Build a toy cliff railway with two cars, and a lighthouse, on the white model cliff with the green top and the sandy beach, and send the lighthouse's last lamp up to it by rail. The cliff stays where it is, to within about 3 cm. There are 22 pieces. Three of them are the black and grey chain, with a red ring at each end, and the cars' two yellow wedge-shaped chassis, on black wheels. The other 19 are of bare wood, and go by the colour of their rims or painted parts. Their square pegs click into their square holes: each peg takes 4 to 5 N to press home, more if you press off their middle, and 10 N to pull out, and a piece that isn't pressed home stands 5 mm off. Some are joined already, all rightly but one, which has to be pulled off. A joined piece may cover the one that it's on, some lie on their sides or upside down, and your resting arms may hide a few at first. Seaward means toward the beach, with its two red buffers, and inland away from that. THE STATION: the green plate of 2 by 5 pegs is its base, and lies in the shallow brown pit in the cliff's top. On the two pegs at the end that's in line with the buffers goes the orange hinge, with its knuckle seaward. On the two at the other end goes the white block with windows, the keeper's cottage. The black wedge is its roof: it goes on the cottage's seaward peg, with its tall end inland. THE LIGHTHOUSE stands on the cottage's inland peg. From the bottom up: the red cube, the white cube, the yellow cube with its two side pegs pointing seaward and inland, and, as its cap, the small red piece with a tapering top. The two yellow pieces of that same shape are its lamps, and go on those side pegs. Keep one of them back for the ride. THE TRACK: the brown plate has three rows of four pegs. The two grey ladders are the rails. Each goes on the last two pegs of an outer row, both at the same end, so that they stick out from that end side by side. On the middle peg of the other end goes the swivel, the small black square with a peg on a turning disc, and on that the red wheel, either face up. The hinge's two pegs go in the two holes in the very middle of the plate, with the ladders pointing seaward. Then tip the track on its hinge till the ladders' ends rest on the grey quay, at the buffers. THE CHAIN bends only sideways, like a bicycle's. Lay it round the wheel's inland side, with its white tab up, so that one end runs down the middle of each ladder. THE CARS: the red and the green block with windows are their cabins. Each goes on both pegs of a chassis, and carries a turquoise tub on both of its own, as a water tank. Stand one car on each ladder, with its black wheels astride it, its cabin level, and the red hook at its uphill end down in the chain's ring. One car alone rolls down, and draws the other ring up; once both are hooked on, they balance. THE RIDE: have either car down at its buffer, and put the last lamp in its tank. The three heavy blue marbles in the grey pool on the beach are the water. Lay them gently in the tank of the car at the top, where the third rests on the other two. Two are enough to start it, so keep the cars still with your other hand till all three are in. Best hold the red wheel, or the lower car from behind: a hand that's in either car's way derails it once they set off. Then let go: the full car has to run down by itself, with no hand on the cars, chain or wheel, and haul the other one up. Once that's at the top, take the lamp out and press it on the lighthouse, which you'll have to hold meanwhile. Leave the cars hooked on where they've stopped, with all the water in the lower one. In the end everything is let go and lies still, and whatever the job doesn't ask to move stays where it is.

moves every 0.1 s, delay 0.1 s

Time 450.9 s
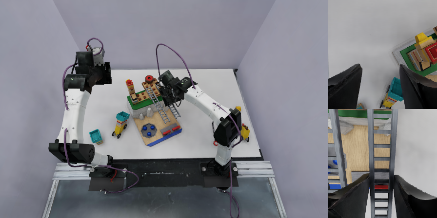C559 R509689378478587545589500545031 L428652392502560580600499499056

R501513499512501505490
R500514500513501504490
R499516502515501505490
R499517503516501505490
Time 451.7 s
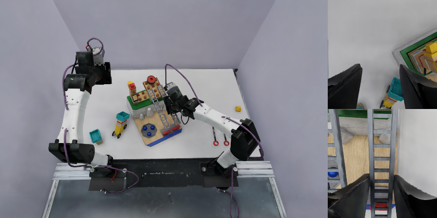C559 R511698376467569564589502545031 L428652392502560580600499499056

R496518509518501505490
R496517509517501505490
R496515510516501504490
R497513510516502504490
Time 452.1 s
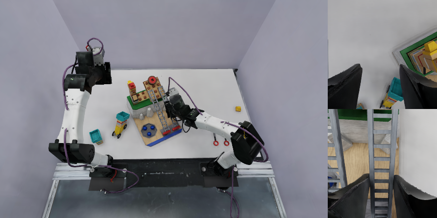C559 R510704376462557573589502545031 L428652392502560580600499499056

R497509508512502502490
R498508508511502502490
R497507509511502501490
R497508509511502502490
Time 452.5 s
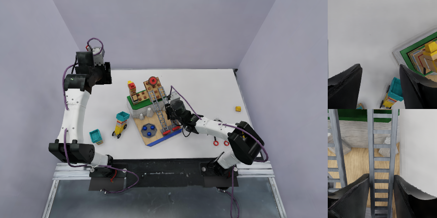C559 R510707377459548577589502545031 L428652392502560580600499499056

R497509510512502502490
R497509510512502502490
R497507509511502501490
R497505509509502501490
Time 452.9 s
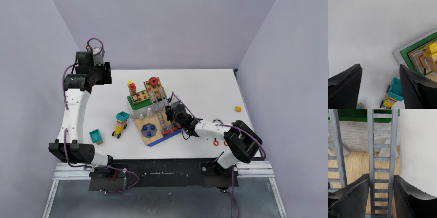C559 R510709378458541581589502545031 L428652392502560580600499499056

R498503507507502500490
R498504506505502499490
R499504505504502499490
R499504505504502499490
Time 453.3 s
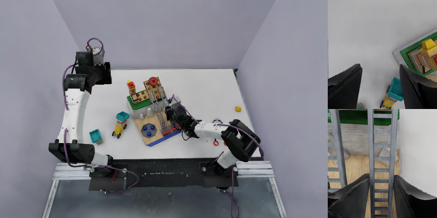C559 R509709378457537582589502546031 L428652392502560580600499499056

R499504505503502499490
R499504505503502498490
R499504504503502498490
R499504504503502498490
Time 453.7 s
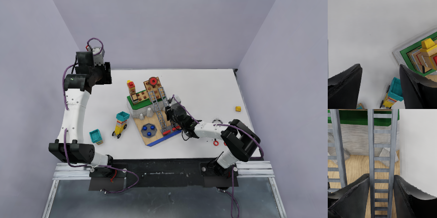C559 R509709378457537582589502546031 L428652392502560580600499499056

R499504504503502498490
R499504504503502498490
R499504504503502498490
R500504504502502499490
R500504503
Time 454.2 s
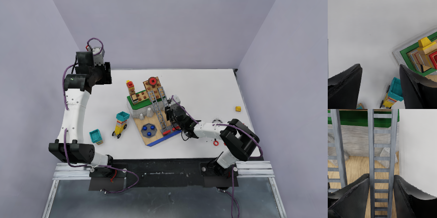C559 R509709379458536583589500545031 L428652392502560580600499499056

R501504503
R500502501
R500499499500500500490
R500499499500500500525
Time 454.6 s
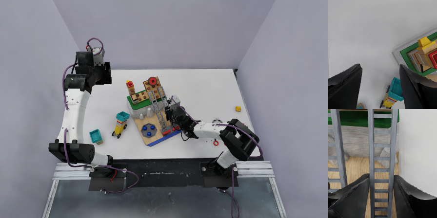C559 R509709379458535584589499545031 L428652392502560580600499499056

R500499499500500500525
R500500499499499500522
R499500498
R499500498
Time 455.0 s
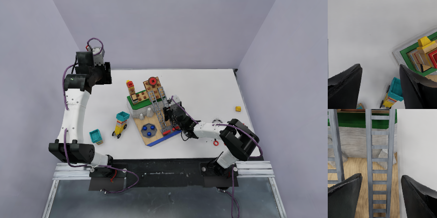C559 R509709379459535584590499544055 L428652392502560580600499499056

R498500498
R498500498
R499500498
R498500497
R499501497
R499500498
R499500498
R499500498
R498500497
R498500497
R498500497
R499500498
R499500498
R499500498
R498500497
R498500497
R499500498
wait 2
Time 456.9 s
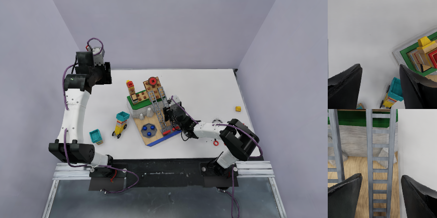C559 R509709379459535584589499545055 L428652392502560580600499499056

R499499499
R499499499
R499498499
R499498499
R499498499
R499498499
R499498499
R500498500
R501496498
R502494496
R504488489
R508483484
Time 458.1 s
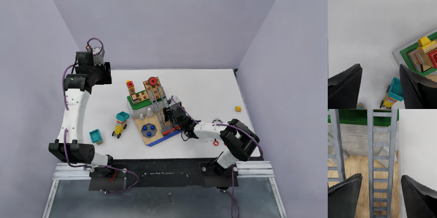C559 R509709378458536584589499545055 L428652392502560580600499499056

R512478477
R514478471
R521484472496502498500
R528492475493504496500
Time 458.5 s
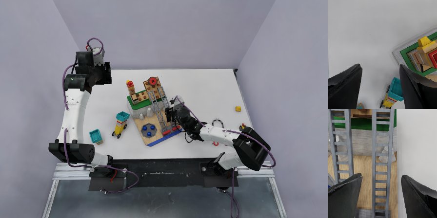C559 R512699373456532584588500547055 L428652392502560580600499499056

R539505483488507493485
R547516489484509491485
R542520493485509491488
R543521497484509492500
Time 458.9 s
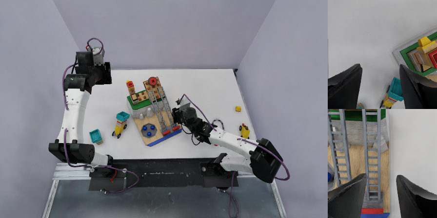C559 R521696368461539584591500542041 L428652392502560580600499499056

R541518497483508493500
R542514499483508494500
R544509501483508496500
R541505500484507497500
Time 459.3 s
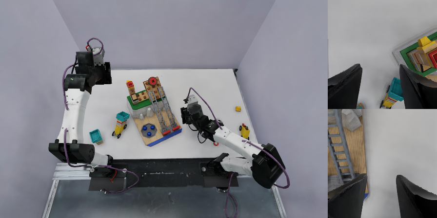C559 R536703368474555580594498533040 L428652392502560580600499499056

R540505500484507497500
R540505500484506497500
R540506499484505497500
R540507500484505497500
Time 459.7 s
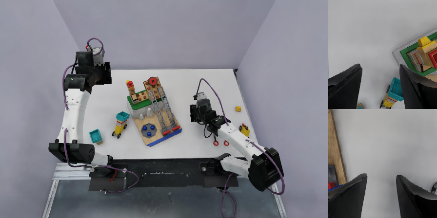C559 R550705369484566573598500522040 L428652392502560580600499499056

R541510500482505497500
R540510500482504497500
R540509500482504497500
R540509499483504498500
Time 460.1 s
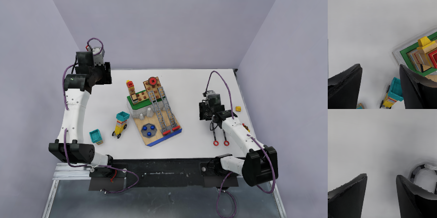C559 R564709370493577563599499512040 L428652392502560580600499499056

R538508499483503499500
R535507499484503499500
R525504499487501500500
R520503499489500500500
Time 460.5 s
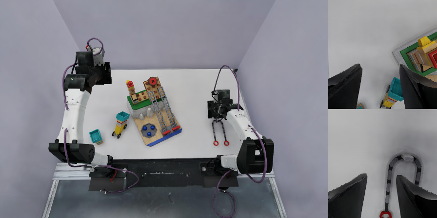C559 R577712370499586551600499504040 L428652392502560580600499499056

R517502499491500501500
R517501500492501501500
R515501501493501501500
R511500501494500501500
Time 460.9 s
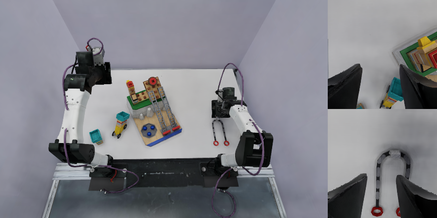C559 R583713370500590544600499502040 L428652392502560580600499499056

R509500501495500501500
R505499501496499501500
R506498501496500501500
R507498502496500501500
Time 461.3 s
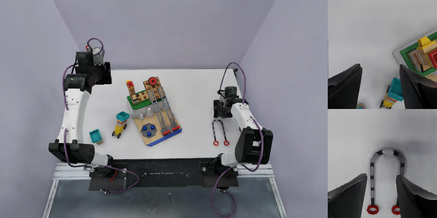C559 R586714370501592540600499500040 L428652392502560580600499499056

R509498502495501501500
R507499502496501501500
R504499501497500501500
R501498500
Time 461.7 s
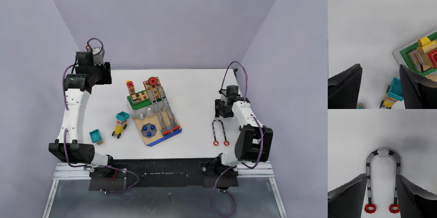C559 R588714370502593538600499499040 L428652392502560580600499499056

R501498501
R501498501
R501497501
R501498501
R501498501
R501498501
R501497501
R501498501
R500498501
hold
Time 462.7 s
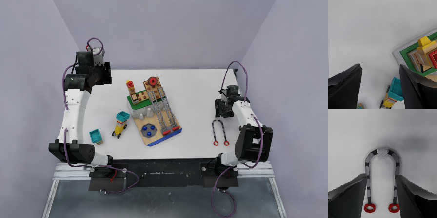C559 R588714370502593537600498499040 L428652392502560580600499499056

hold
hold
hold
hold
hold
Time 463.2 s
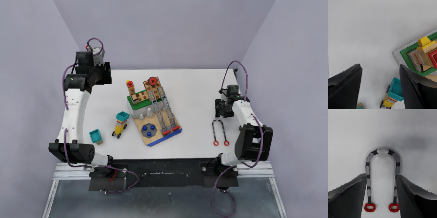C559 R588714371501593537600499499040 L428652392502560580600499499056

hold
hold
hold
hold
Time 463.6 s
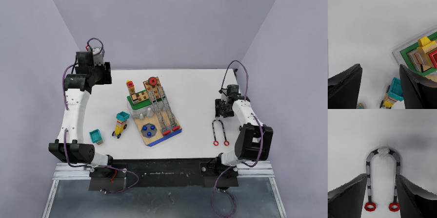C559 R588714370501593536600499499040 L428652392502560580600499499056

hold
R501502501
R501504501
R502509503
R502514504
R502520505
R501525505
R500528502
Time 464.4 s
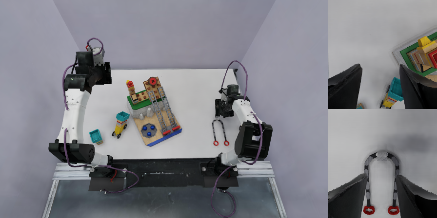C559 R589716372501593536600499499040 L428652392502560580600499499056

R500528500
R500521499
R500518499
R499517499
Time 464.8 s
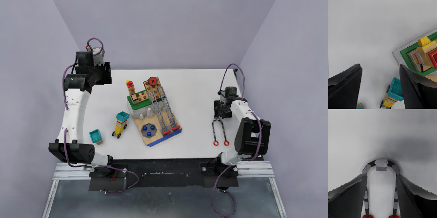C559 R589721373501593536600499499040 L428652392502560580600499499056

R499519497
R499518496
R499517495
R499516496
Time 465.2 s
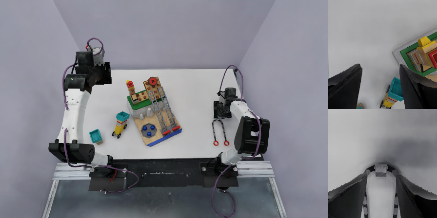C559 R589724374501593537600499499040 L428652392502560580600499499056

R499516495
R499516494
R499515494
R499512494
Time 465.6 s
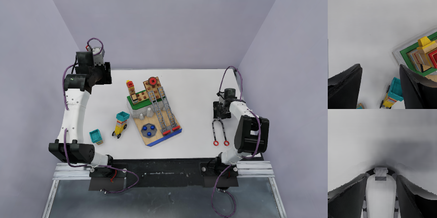C559 R589726374501593537600499499040 L428652392502560580600499499056

R498511494
R498510493
R498510492
R498510492
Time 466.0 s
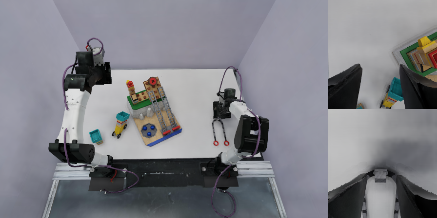C559 R589726375501593537600499499040 L428652392502560580600499499056

R498510492
R498510492
R498510492
R499509493
R499504497
hold
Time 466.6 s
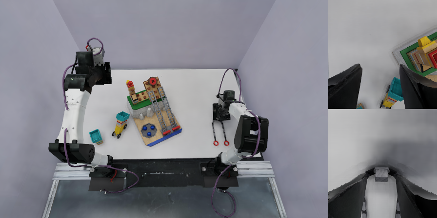C559 R589729372501593535600500499040 L428652392502560580600499499056

hold
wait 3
R500501499500499500500
R500503498
R500503498
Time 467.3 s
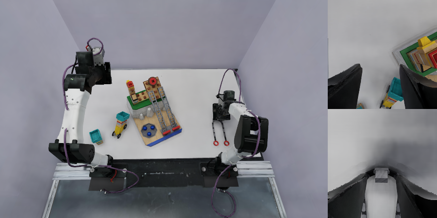C559 R589729373501593536600499499040 L428652392502560580600499499056

hold
hold
hold
R500500500500498500466
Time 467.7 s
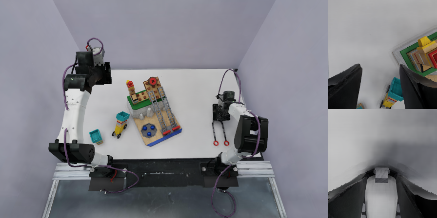C559 R589729372501593536600499499040 L428652392502560580600499499056

R500500500500499500466
R500500499500499500477
R500500499500499500492
R500500499500500500492
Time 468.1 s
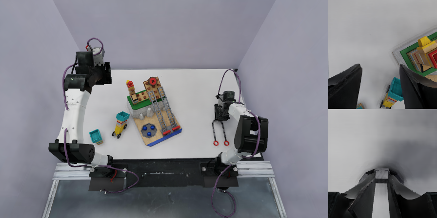C559 R589729372500593536600499500015 L428652392502560580600499499056

R500500499500500500492
R500498499501500500490
R501495498503500500490
R501488497508500500490
R501481495513500500490
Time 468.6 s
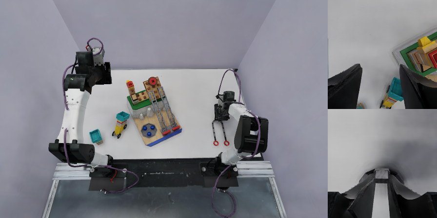C559 R589729372500593537600500501015 L428652392502560580600499499056

R501471496519500500490
R501464499524500500490
R501461499526500500490
R501461498527500500490
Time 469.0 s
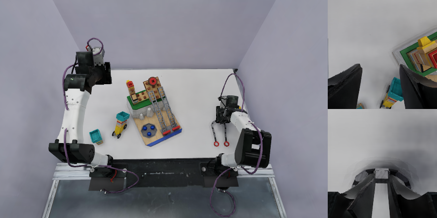C559 R589723368500586551600500500015 L428652392502560580600499499056

R501464496526499500490
R501465494525499500490
R501464495523499500490
R500462497521499500490
